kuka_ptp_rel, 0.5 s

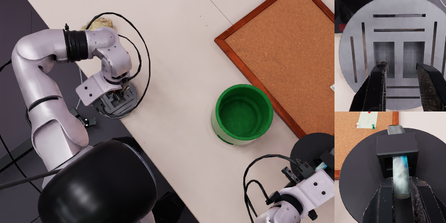R joints -35 -55 -3 -21 91 60 -45, 363 -203 163, 88 4 -48, 5 -100 0, 13. L joints -32 80 -37 -11 15 -69 -80, 142 225 38, -21 0 -98, 6 100 -1, 23. Camera 97 -49 931, 13 17 -98, 79 -61 0

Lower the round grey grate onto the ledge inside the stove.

R: PTP_REL {A1 -0.14, A2 -0.03, A3 -0.06, A4 -0.02, A5 0.08, A6 -0.09, A7 -0.14}
R: GRIP(0.0)
L: PTP_REL {A1 -2.76, A2 -0.38, A3 -5.69, A4 1.03, A5 7.21, A6 1.22, A7 7.67}
L: GRIP(21.4)
